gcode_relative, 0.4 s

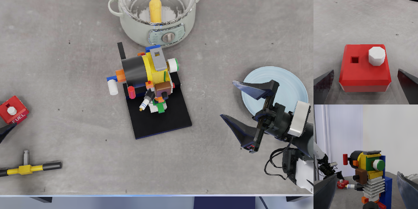R 280 -159 270, 42 88 21, 91 -42 -2, 79. L 357 437 36, 58 -65 -49, -74 -67 2, 86. Camera 2 6 878, 41 -1 -91, -2 -100 0

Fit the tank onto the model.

T1 G91 G1 X0.0 Y0.0 Z0.0 A0.0 B0.0 C0.0 S80.1
T2 G91 G1 X6.9 Y-7.0 Z-5.7 A0.0 B0.0 C0.0 S86.6
